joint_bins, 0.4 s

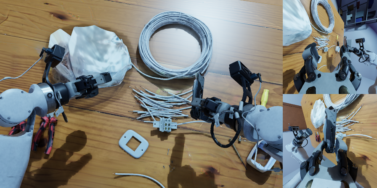R joints 33 -53 -57 -100 82 -2 9, 480 -83 190, 37 64 -67, -7 -70 -71, 34. L joints 73 -76 -95 -94 17 10 -65, 507 182 182, 59 -68 -44, 3 -53 85, 69. Camera 188 19 1029, 33 6 -94, 16 -99 0

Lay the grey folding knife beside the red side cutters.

96 124 155 168 142 81 164 0 116 97 122 149 102 122 139 148
